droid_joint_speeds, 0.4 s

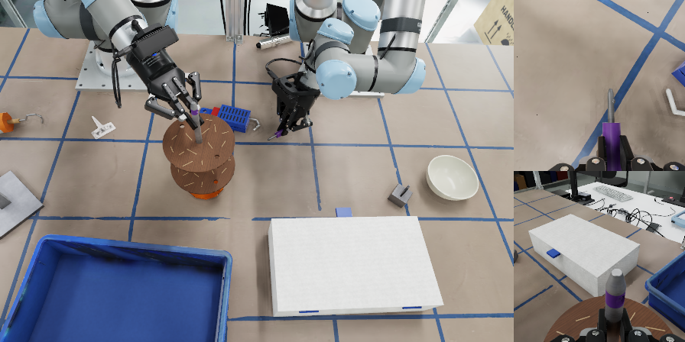R joints 91 -100 143 -186 -54 -25, 443 -74 262, 63 60 -50, 69 -72 0, 15. L joints -93 -100 -124 -214 -74 232, 297 145 45, 18 -29 -94, -84 -54 0, 15. Camera 878 10 813, -50 6 -86, 2 100 6

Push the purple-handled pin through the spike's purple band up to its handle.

[0.00, 0.00, 0.00, 0.00, 0.00, 0.00, 1.00, 0.00, 0.00, 0.01, -0.01, 0.00, 0.00, 1.00]
